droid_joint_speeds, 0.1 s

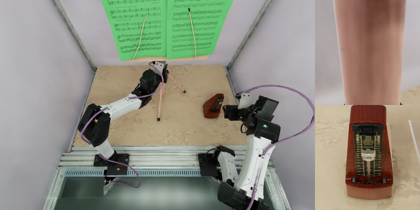R joints -25 42 57 -60 -19 -18, 214 -340 252, 74 1 -67, 1 -100 0, 67. L joints -40 99 69 31 -14 0, 444 -5 318, 90 -43 3, -43 -90 1, 18. Camera -111 26 845, 50 1 -87, 0 -100 -1

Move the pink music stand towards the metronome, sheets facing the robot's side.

[0.00, 0.00, 0.00, 0.00, 0.00, 0.00, 0.22, 0.00, 0.07, 0.12, -0.13, 0.01, 0.00, 1.00]
